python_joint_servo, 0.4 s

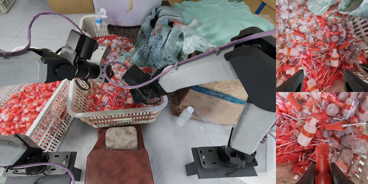R joints 55 110 59 -17 20 31, 276 -30 372, 48 10 -87, 33 -94 8, 18. L joints -35 80 47 -15 -2 -16, 310 114 483, 56 -36 -74, -37 -92 17, 49. Camera -77 13 912, 56 -5 -82, -4 -100 3
right.servo_j([0.960, 1.916, 1.036, -0.299, 0.347, 0.539])
right.gripper.move(0.018)
left.servo_j([-0.612, 1.399, 0.822, -0.260, -0.027, -0.283])
left.gripper.move(0.049)

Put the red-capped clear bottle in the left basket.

right.servo_j([0.946, 1.776, 0.874, -0.028, 0.264, 0.612])
right.gripper.move(0.000)
left.servo_j([-0.644, 1.569, 0.736, -0.051, 0.064, -0.347])
left.gripper.move(0.050)
